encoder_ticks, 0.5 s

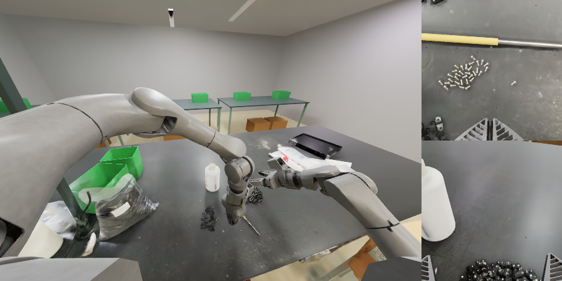R joints -84 -35 12 -131 16 -61 38, 390 -216 172, 63 44 -64, 58 -82 0, 119. L joints -26 1 122 -92 -148 44 42, 204 -74 76, 0 0 -100, -80 -60 0, 2. Base. Camera -107 28 693, 87 0 -49, 0 -100 1
1096,1646,2184,563,2228,1356,2479,119,1748,2055,3442,999,359,2546,2523,2,0,0,2048

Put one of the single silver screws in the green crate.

1096,1646,2184,563,2228,1356,2479,120,1685,2157,3446,917,423,2612,2475,0,0,0,2048
